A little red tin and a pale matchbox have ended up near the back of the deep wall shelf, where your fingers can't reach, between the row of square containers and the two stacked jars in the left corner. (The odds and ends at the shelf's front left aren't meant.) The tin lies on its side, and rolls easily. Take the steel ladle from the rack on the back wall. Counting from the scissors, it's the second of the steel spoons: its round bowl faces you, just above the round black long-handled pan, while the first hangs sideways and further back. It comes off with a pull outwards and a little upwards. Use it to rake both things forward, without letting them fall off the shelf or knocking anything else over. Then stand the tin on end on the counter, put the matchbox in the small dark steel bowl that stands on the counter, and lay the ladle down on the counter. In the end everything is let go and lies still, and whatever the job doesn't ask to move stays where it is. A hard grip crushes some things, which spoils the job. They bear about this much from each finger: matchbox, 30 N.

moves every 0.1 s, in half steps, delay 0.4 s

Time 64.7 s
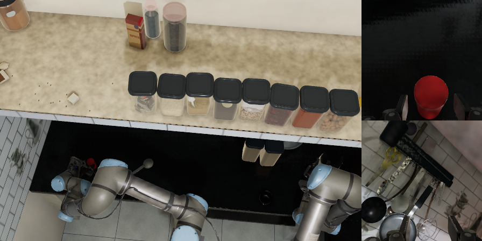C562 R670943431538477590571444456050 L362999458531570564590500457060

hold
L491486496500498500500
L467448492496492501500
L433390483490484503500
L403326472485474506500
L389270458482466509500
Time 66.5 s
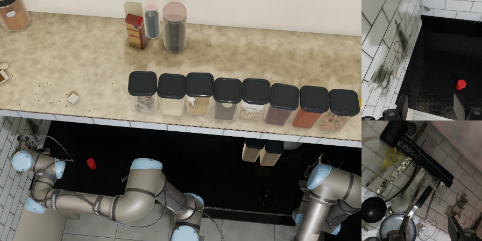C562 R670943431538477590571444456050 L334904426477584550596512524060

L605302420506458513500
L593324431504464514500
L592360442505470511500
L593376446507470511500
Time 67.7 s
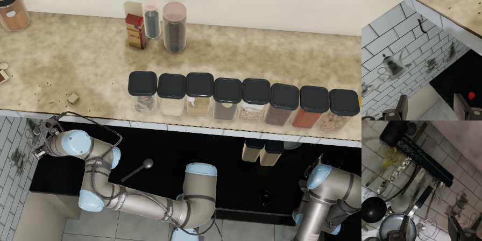C562 R670943431538477590571444456050 L372827396439573531565523572060

L508498554506500492500
L519496609508498485500
L534498656511496478500
L552502683510496476500
L569506691510496476500
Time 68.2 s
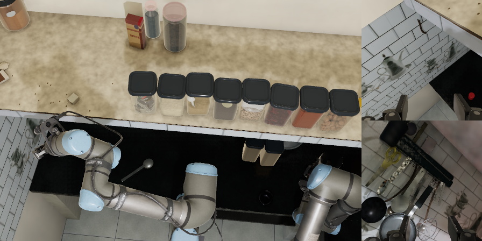C562 R670943431538477590571444456050 L373827399441574532565521572060

L578510678509496479500
L573512646506496484500
L551510594503496489500
L524506541
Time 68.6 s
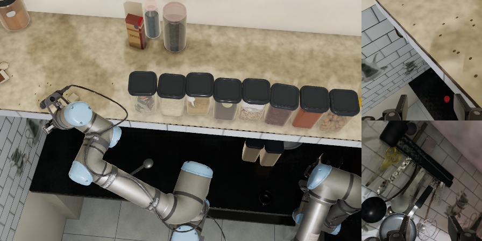C562 R670943431538477590571444456050 L384826435452580536566506575060

L503502510
L498502501
hold
hold
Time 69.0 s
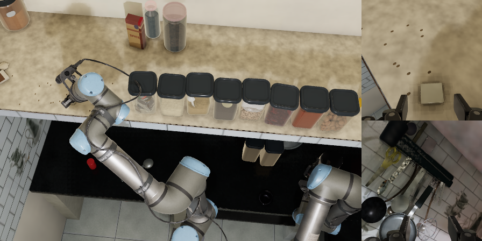C562 R670943431538477590571444456050 L393828451456582537564500577060

hold
L489524507
L474568519500494500500
L471584522500492500500
L485552514500494500500
L497512503
hold
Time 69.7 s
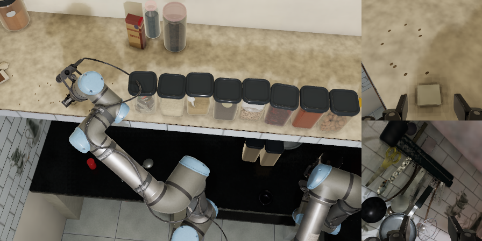C562 R670943431538477590571444456050 L389835453456582536563500578060

hold
hold
L500498500501500502475
L500498500501500502475
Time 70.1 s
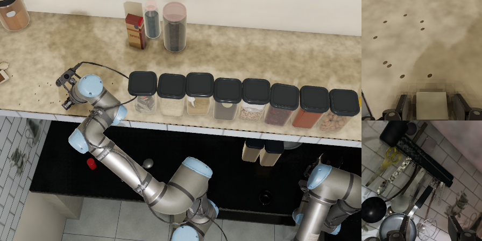C562 R670943431538477590571444456050 L388839454455582535561500579060

L500500500500500500477
L502500499500500500492
hold
hold
hold
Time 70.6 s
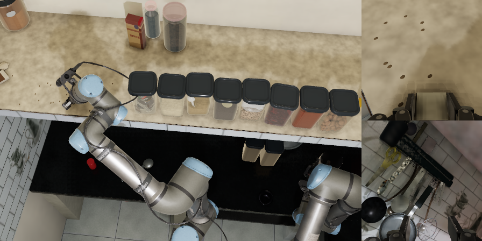C562 R670943431538477590571444456050 L388839454455582535561500579035

hold
L500488500
L500464500
L498454501
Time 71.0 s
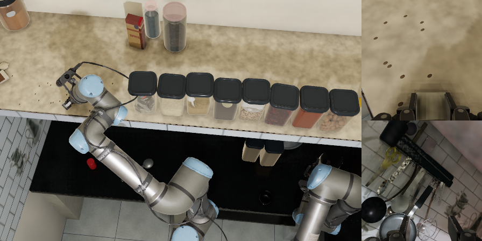C562 R670943431538477590571444456050 L388839454455582535562500579035

L498472501
L498494501
hold
hold
hold
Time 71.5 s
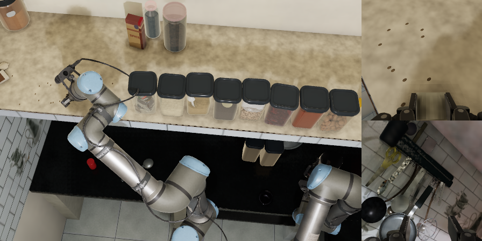C562 R670943431538477590571444456050 L388833454455582535562500579035

hold
L499498490501498498500
L502488460506490498500
L508474417514480498500
L520460376523470500500
L534460352527462501500
L549470339532458502500
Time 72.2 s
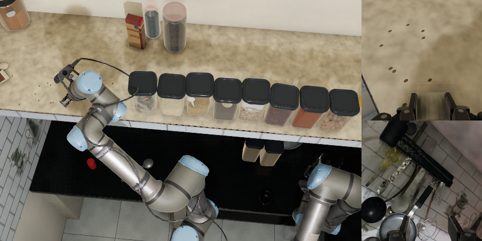C562 R670943431538477590571444456050 L388833451455582535560499580035

L565482341532456504500
L573498351533456506500
L579512371531458506500
L576524392529462507500
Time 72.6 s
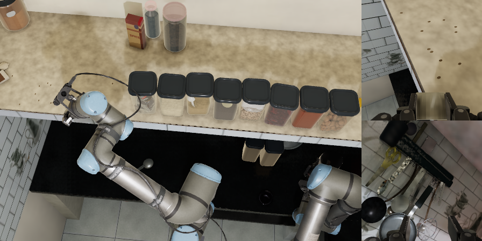C562 R670943431538477590571444456050 L395827422445575537537483591035

L567530418525468508500
L553528444521476507500
L533520468513486503500
L515506488504494501500
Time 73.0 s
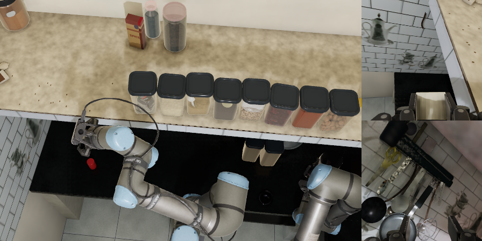C562 R670943431538477590571444456050 L408829399433566535514466593035

L503500497
hold
hold
hold
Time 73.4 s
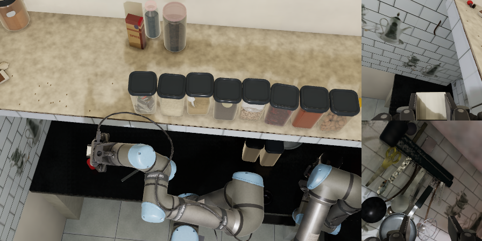C562 R670943431538477590571444456050 L413833393429562533507459591035

L492522508499502496500
L470586535496510485500
L450682574489522468500
L455780616479534454500
L478704585483524467500
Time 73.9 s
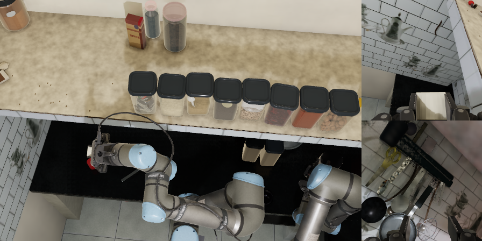C562 R670943431538477590571444456050 L413833394429562533507460591035

L515748600477530463500
L566818613468540453500
L566782598472536458500
L616782576467538461500
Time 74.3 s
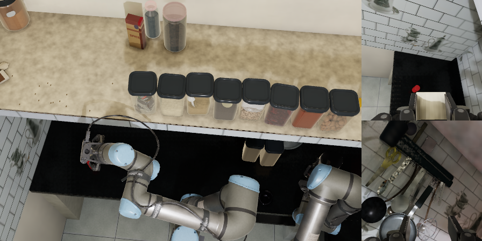C562 R670943431538477590571444456050 L406873410451580536513466593035

L678816551457546458500
L662776541463540462500
L679734495464538468500
L704726457461542469500
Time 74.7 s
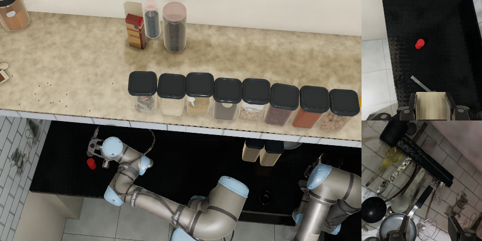C562 R670943431538477590571444456050 L422930428484595525529480593035

L679694457464536475500
L645638438470530481500
L628610430473526485500
L629606425474528482500
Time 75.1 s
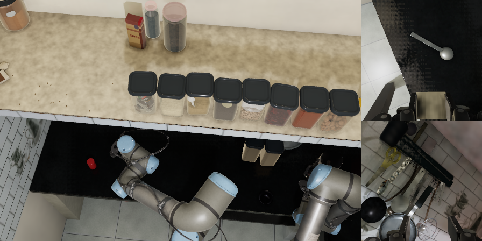C562 R670943431538477590571444456050 L454974428509600503549493587035

L553540467490512494500
L512510492
hold
hold
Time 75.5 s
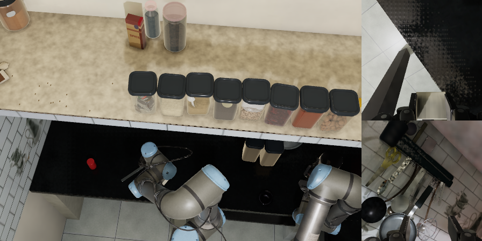C562 R670943431538477590571444456050 L480997416519597482564502577035

hold
L503502503500502500500
L513508517502510501500
L529518540507522504500
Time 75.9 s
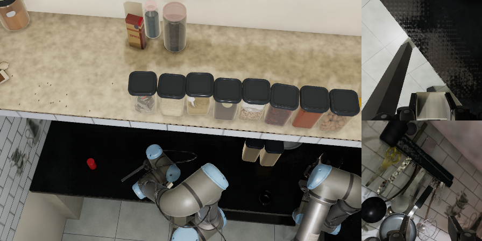C562 R670943431538477590571444456050 L482998416518597482566502575035

L550528561514534506500
L571536578519542507500
L596542588521550507500
L625548592525558508500
L655552588527566507500
L683554579530570504500
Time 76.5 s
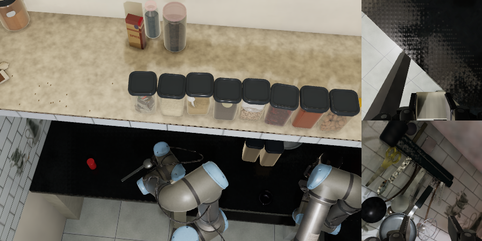C562 R670943431538477590571444456050 L490999425512598486578499563035

L707554560530572502500
L727554535533574499500
L740552507533576499500
L743548477532576495500
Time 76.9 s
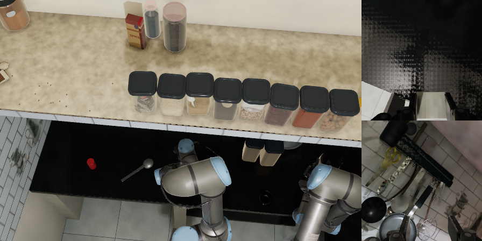C562 R670943431538477590571444456050 L521999443505600502598495520035

L739544447529572494500
L725540422529568492500
L706534404526564491500
L677530396525558491500
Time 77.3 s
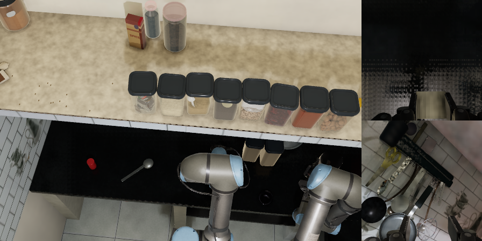C562 R670943431538477590571444456050 L560999444510598518597495477035

L647524393520550490500
L616520402516540491500
L583512424511530493500
L549508453507518496500
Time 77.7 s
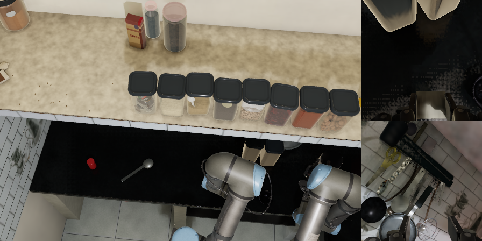C562 R670943431538477590571444456050 L602999426526592528577498436035

L521504480504508499500
L505502495
hold
hold
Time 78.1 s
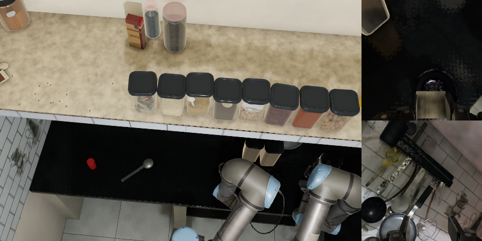C562 R670943431538477590571444456050 L616999413535589529564500423035

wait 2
L506524507
L517578518
L525628522
L520622513
L509566504
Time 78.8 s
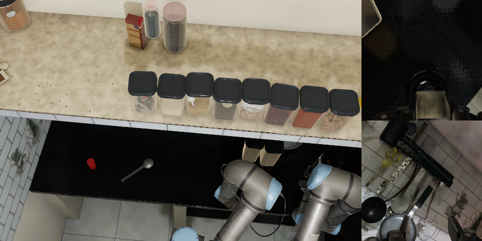C562 R670943431538477590571444456050 L617999413535589529564500423035

L502516501
hold
hold
hold
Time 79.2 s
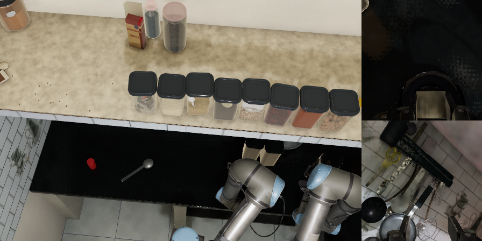C562 R670943431538477590571444456050 L620999416535589529564500423035

L500498500500500500506
L500498500500500500506
L500500500500500500506
hold
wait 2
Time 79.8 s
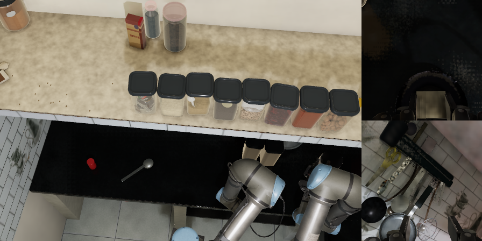C562 R670943431538477590571444456050 L620999416535589529564500423041

L493470496
L474406480
L452352461
L454368459
L475432476
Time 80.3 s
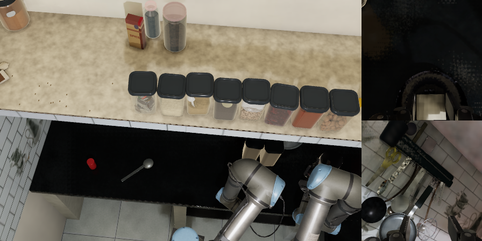C562 R670943431538477590571444456050 L619999415535589529564500423041

L494484491
hold
hold
hold
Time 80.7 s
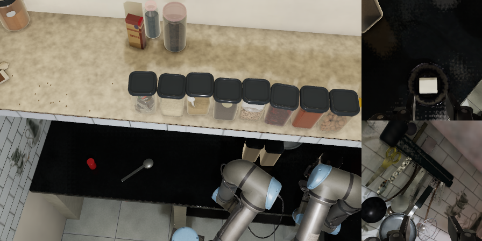C562 R670943431538477590571444456050 L612999409535589529564500423041

hold
hold
hold
hold
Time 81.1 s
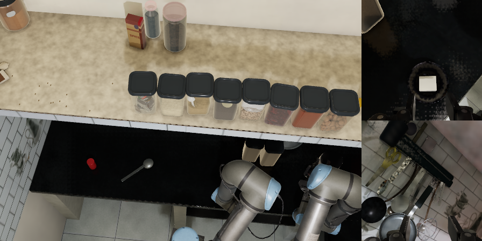C562 R670943431538477590571444456050 L612999409535589529564500423041

hold
hold
hold
hold
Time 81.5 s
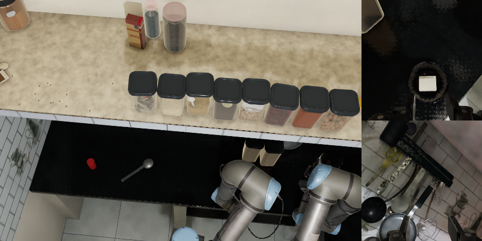C562 R670943431538477590571444456050 L612999409535589529564500423041

hold
hold
hold
hold
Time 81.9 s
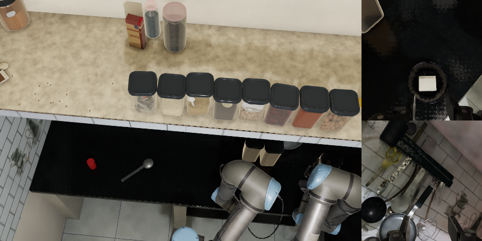C562 R670943431538477590571444456050 L612999409535589529564500423041

done
